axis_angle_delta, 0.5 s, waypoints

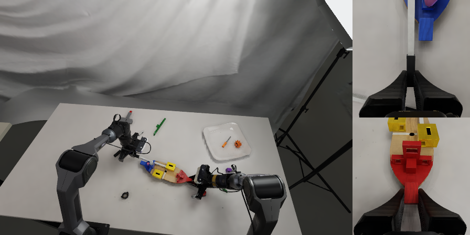R 277 -103 27, 20 74 -64, 97 -26 0, 18. L 378 202 48, -3 -12 -99, -96 26 0, 10. Camera -70 -37 919, 64 3 -77, 9 -100 3

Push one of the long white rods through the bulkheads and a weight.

right position: -0.1 0.0 0.0; rotation: 0.81 0.54 0.22 0.3; gripper: 0.4
left position: -0.4 -2.4 0.0; rotation: -0.75 0.51 0.43 0.8; gripper: 0.0
